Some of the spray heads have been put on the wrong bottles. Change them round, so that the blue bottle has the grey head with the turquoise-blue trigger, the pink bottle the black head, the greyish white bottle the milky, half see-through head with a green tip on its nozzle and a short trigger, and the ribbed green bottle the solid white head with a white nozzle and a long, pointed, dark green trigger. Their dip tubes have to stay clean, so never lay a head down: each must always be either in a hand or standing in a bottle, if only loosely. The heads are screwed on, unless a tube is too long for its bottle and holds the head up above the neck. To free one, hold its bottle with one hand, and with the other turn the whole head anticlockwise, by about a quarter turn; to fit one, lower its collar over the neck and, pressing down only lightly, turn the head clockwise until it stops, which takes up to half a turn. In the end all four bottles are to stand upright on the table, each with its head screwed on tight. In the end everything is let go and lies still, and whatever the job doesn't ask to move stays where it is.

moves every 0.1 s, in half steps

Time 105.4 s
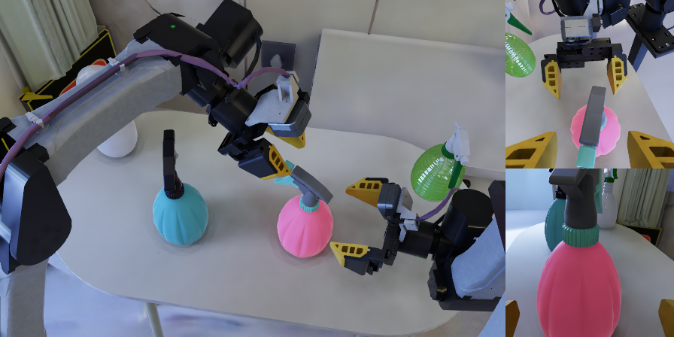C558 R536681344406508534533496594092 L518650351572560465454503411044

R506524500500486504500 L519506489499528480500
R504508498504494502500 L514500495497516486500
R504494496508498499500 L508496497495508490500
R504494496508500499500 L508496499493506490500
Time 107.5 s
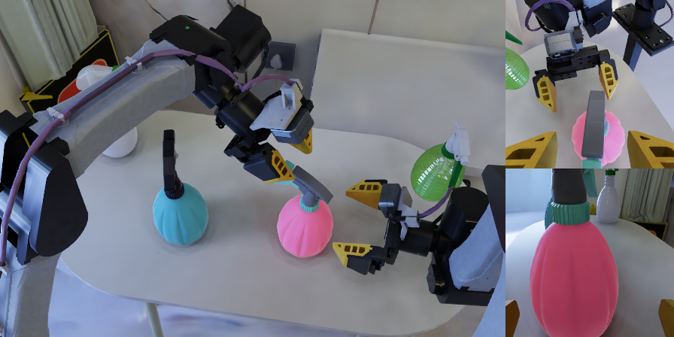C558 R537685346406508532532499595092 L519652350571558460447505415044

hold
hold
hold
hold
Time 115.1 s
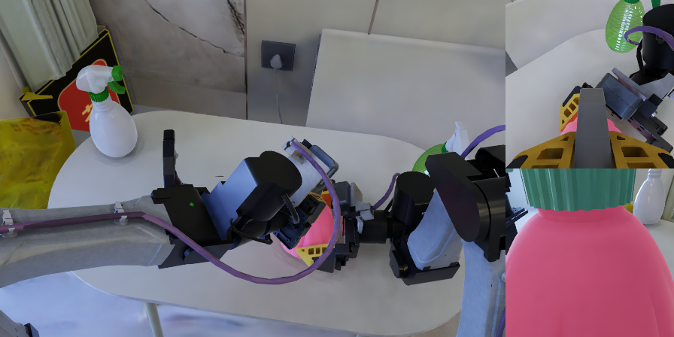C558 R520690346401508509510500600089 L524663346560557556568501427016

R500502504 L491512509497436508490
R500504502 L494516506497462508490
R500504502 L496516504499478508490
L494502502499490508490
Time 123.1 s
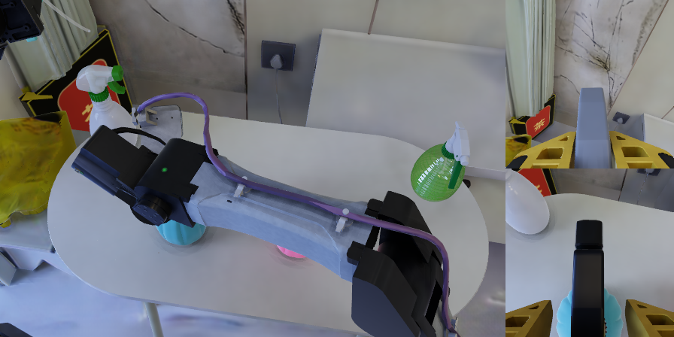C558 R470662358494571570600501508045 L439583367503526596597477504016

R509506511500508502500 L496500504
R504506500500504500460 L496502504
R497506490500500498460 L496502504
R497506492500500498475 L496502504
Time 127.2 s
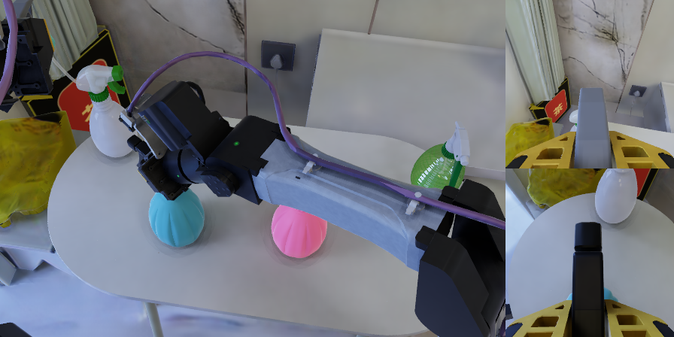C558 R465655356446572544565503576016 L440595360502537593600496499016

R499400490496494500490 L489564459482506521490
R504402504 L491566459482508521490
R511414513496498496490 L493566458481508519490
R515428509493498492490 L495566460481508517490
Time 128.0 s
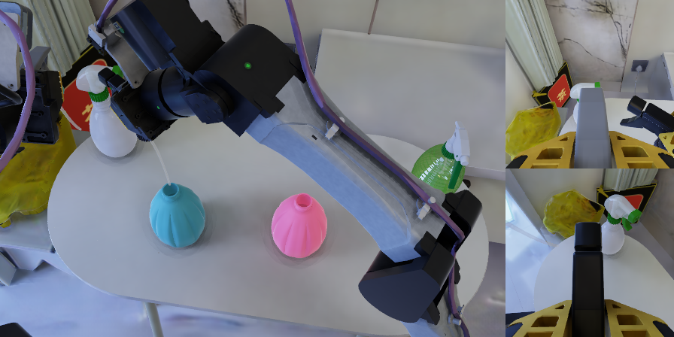C558 R463623358443568545565503576016 L442606353506545589599505491016

R523490490491496493490 L518562467482510503490
R549494488489500491490 L531566480482508501490
R573490489489504489490 L543570489482506501490
R594468503496508496490 L552564494484506499490
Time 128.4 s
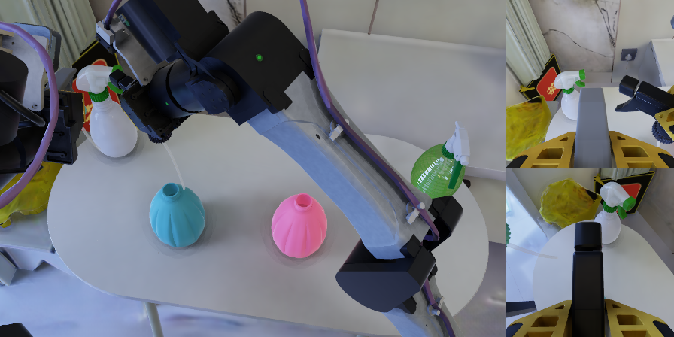C558 R468624357448574543566503575016 L448612350512549586599504484016

R609442510505512508490 L558554500488506495490
R631426506515514517490 L567550505491506493490
R629406509528516530490 L571546507493506490490
R629422505532514532490 L569540505495504490490
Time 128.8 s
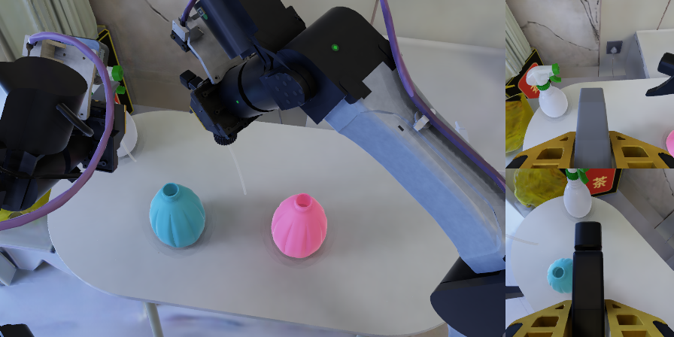C558 R491623356455576547574502568016 L459618351518552583597502478016

R625442505532514530490 L565534505497504490490
R616468499530512526490 L552532502497502490490
R608480496528512522490 L544538501496500494490
R576488492521506518490 L530544500492498501490
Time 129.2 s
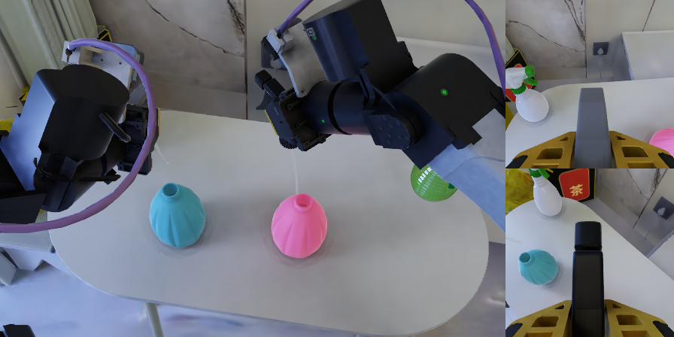C558 R513625354458570557581501559016 L468621352523552582597497475016

R548492494515502513490 L518546499492498505490
R514488499511498511490 L502538498492496505490
R500490500509496509490 L494528496494496502490
R496484500509496509490 L494524494496496502490
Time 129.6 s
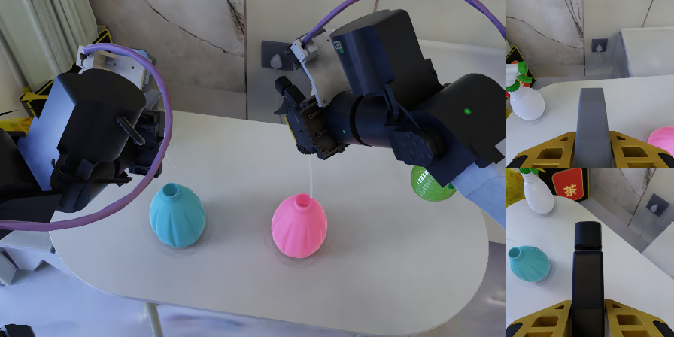C558 R517627353458569559582500558016 L469623352523553582597497475016

R498480500509496509490 L494524494496498502490
R506486500507500508490 L495532488490502507490
R516492497504504504490 L495538482487506511490
R514492497 L495536482487506511490
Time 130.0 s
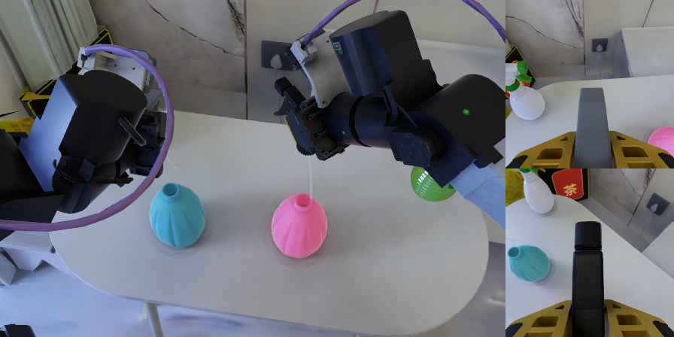C558 R517627353458570558582500558016 L469623352522553582597497475016

R514492497504502504490 L495536482487504509490
R512490497 L495536482487504509490
R512490495 L493536482487504509490
R512490495504502504490 L493536482487504511490
R512490497504502504490 L493536482487504511490
R512490497504502504490 L493536482489504511490
R512490497504502504490 L493536484489504509490
R512490495504502504490 L493536484489504509490
R512490497504502504490 L495534484489504509490
R512490497504502504490 L495536482489504509490
R512488497504502504490 L495534484489504509490
R512488497504502504490 L493534484489504509490
R510488497504502504490 L493534484489504509490
R510488497504502504490 L495536484489504509490
R510488497504502504490 L495534482489504509490
R510488497504502504490 L493534484489504509490
R510488497504502504490 L493534484489504509490
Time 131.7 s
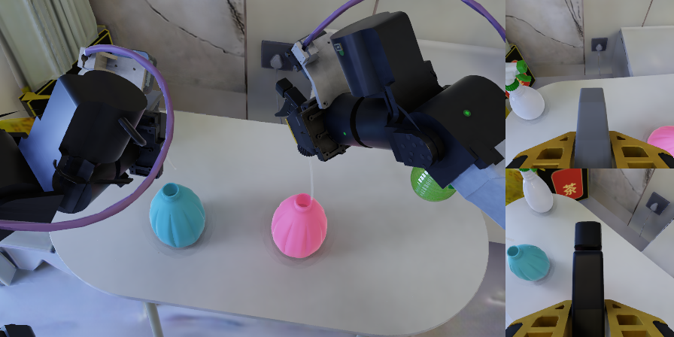C558 R518627353459570559582500557016 L469623352523553582597497475016

R510490497504502504490 L495534484489504509490
R506492500 L495534482489504509490
R500496502 L493534484489504509490
R498498504 L493536484489504509490
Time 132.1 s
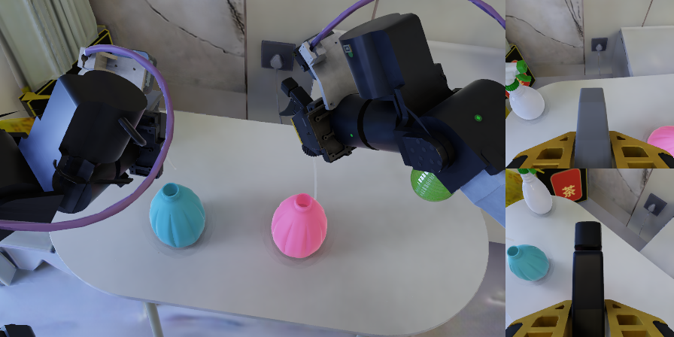C558 R519626352459569560582500557016 L469623352523553582597497475016

R496498504 L495534484489504509490
R496498504 L495536482489504509490
R498498504 L495534484489504509490
R498496504 L486524479492504505490
R496498504 L480514475498504500490
R496498504 L480530469494504504490
R498496504 L482546469493506509490
R496498504 L490544475491506509490
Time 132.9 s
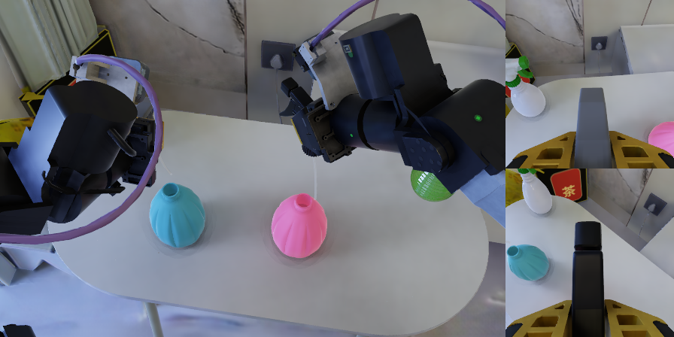C558 R519626352459569560582500557016 L468625350523554581597498474016

R496498504 L493540480493504509490
R498498504 L495524484494504506490
R498496504 L495522484494504506490
R496498504 L493520486494504504490
R496496504 L493520486494504504490
R496496504 L493522484494504504490
R496496504 L493520484494504504490
R498496504 L493522484494504504490
R498496504 L493520484494504504490
R498498504 L493522486494504504490
R496498504 L493520484494504504490
R496498504 L493522484494504504490
R498496504 L493520484494504504490
R498496504 L493520486494504504490
R496498504 L493520484494504504490
R496496504 L493520484494504504490
R498496504 L493520486494504504490
R498496504 L493520486494504504490
R496496504 L493520484494504504490
R496496504 L493520484494504504490
R498496504 L493520486494504504490
R498496504 L493520486494502504490
R496496504 L493522484494504504490
R496498504 L493520484494504504490
R496496504 L491518485496504502490
R498496504 L489514483498504500490
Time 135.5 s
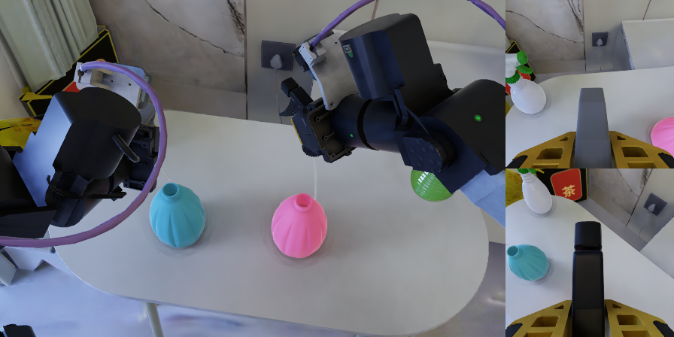C558 R519626352459569560582500557016 L467627350523554581596499474016

R498498504 L497528486494504506490
R498496504 L506542494491504511490
R496496504 L510550497489504515490
R496498504 L512554499489504517490
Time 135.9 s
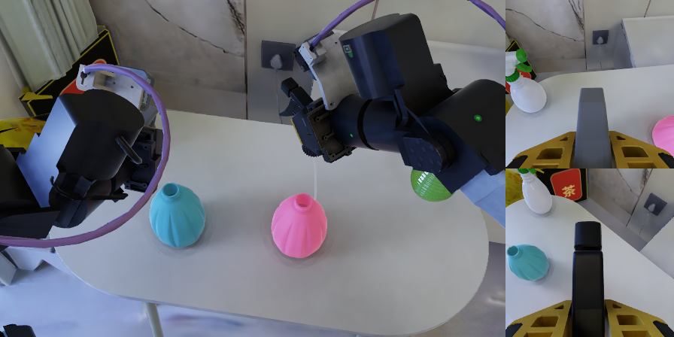C558 R519626352459569560582500557016 L468629350522556580596500474016

R498496504 L512556499487502517490
R496496504 L508556501487502515490
R496496504 L509546511489498513490
R496496504 L510536521491496511490
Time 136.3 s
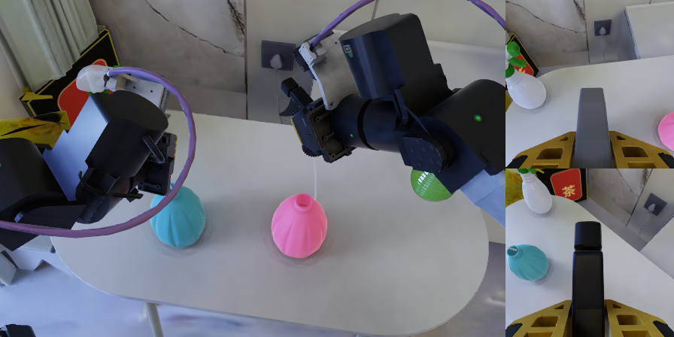C558 R519626352459569560582500557016 L470634352519560578596505474016

R496496504 L509536519498496502490
R498496504 L505532518506498494490
R498496504 L501538508509500489490
R498496504 L494546504509500491490
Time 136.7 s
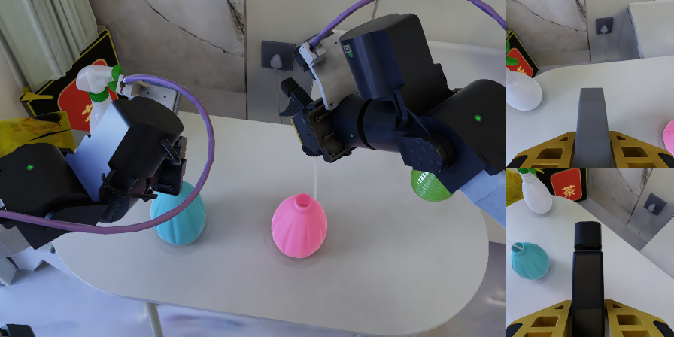C558 R519626352459569560582500557016 L472640355518559579597504475016

R496498504 L490544499511502489490
R498498504 L488542495513502487490
R498498504 L483548491511500489490
L481552491507500491490
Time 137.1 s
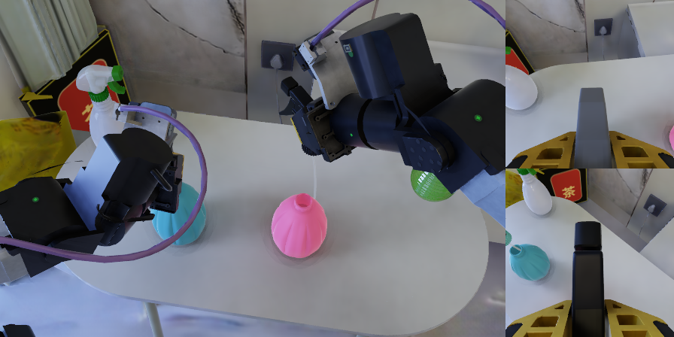C558 R519626353458569560582500557016 L470649354521555581597502474016

L481552491504500496490
L479550490
L481544489
L483540491500500500490
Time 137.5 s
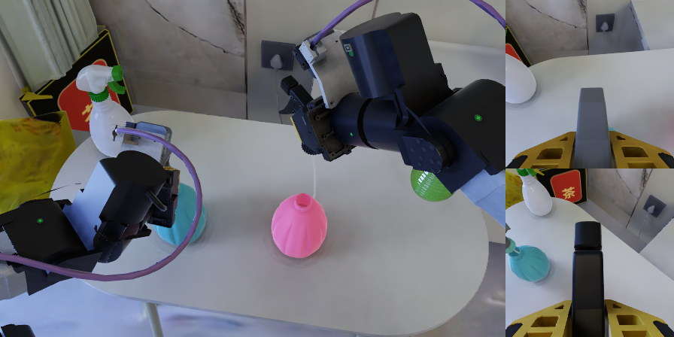C558 R519626353458568560582500557016 L468656353521554582597501475016

L489542493498500502490
L494546494496500504490
L496546496494500506490
L498544498494500506490
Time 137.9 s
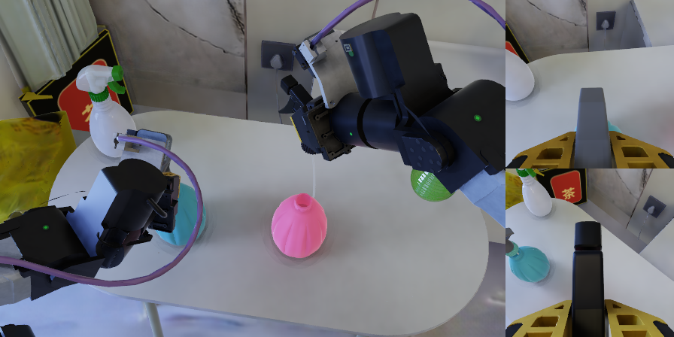C558 R519626353458568560582500557016 L468660353521554582597501475016

L500538500494500506490
L502532500
L504524502496500504490
L504520502
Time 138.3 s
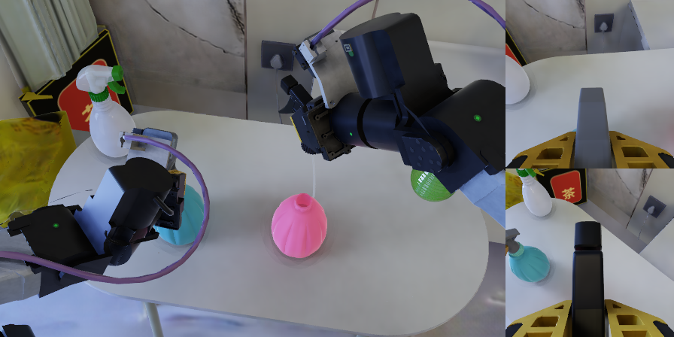C558 R519626353458568560582500557016 L470660355521552583597500475016

L495530486493502509490
L488540471487504511490
L484540471487504511490
L484540471487504513490
L482540473487504513490
L482540473487502513490
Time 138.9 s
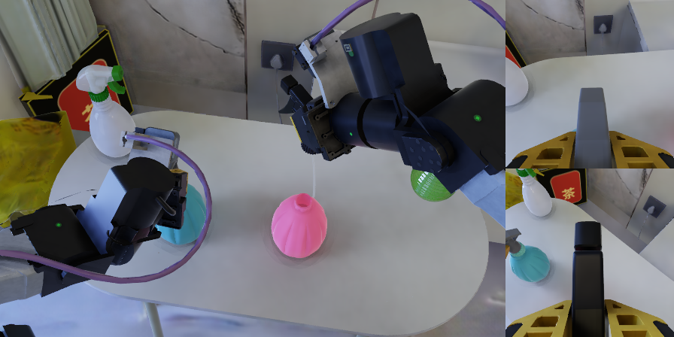C558 R519626353458568560582500557016 L470660355521552583597500475016

L482540475487502511490
L482540475487502511490
L480540475487502511490
L482540475487502513490
L482540475487502513490
L480540475487502511490
L480540475487502511490
L482540475487502513490
L482540475487502513490
L480540475487502511490
L480540475487502511490
L482540475487502511490
L482540475487502511490
L482540475487502513490
L482540475487502511490
L480540475487502511490
L480540475487502511490
L482540475487502511490
L482540475487502513490
L482540475487502513490
L482540475487502511490
L490522479487504515490
L501502484485506519490
L494504474485506519490
L488508467489506515490
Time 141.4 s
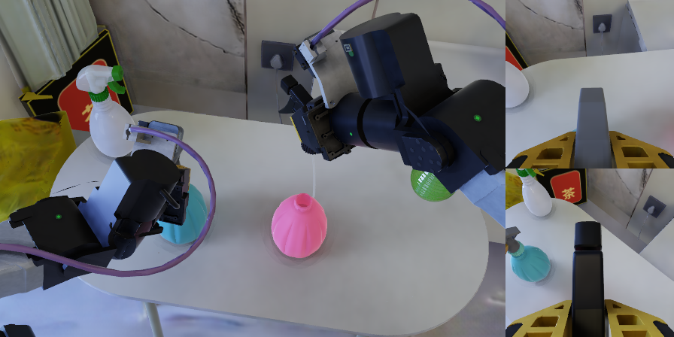C558 R519626353458568560582500557016 L472657355521554582596502474016

L479528461489506515490
L475530464491506513490
L480536473493504509490
L485544481495502508490
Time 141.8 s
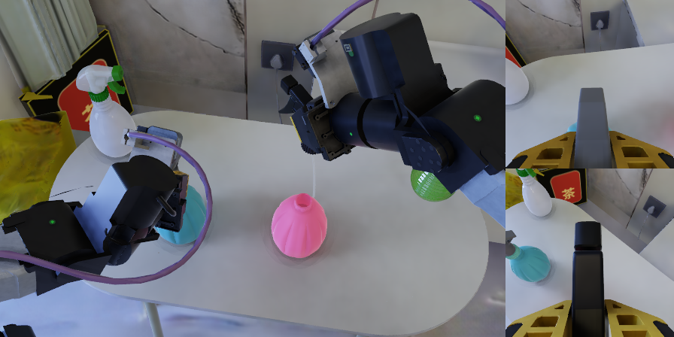C558 R519626353458568560582500557016 L471658353522555581596503472016

L487548493494500506490
L490540505498496502490
L495532510
L497528512500496500490
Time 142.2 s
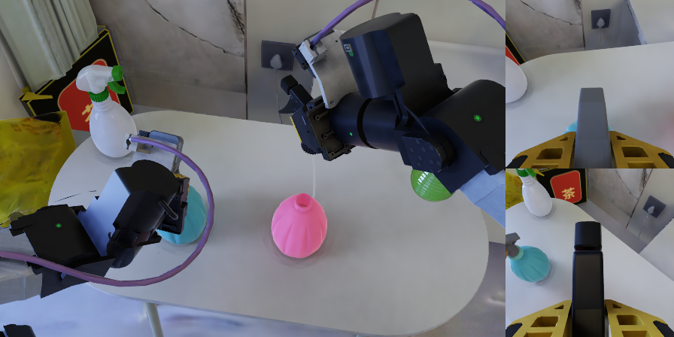C558 R519626353458568560582500557016 L471660354522554582596502473016

L495530508
L494532506496496504490
L496526506496498504490
L501516508496498502490
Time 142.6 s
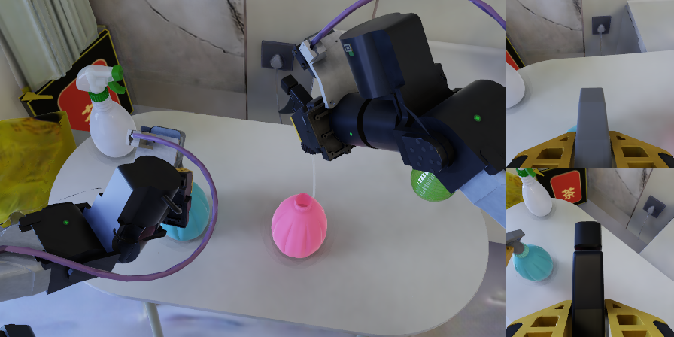C558 R519626353458568560582500557016 L472660356522551583597500475016

L496518506494498504490
L496518504494498506490
L491526489491500511490
L484534473489504513490
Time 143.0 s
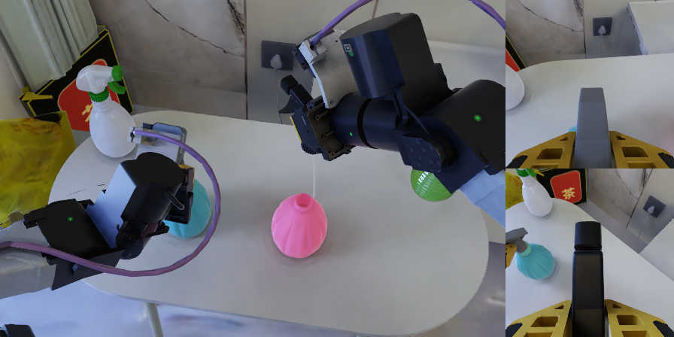C558 R519626353458568560582500557016 L473660357521551583597500475016

L484534473489504513490
L482534475489502513490
L482534475489502513490
L482534475489502513490
L482534477489502513490
L480534477489502513490
L480532479489502513490
L481532481489502513490
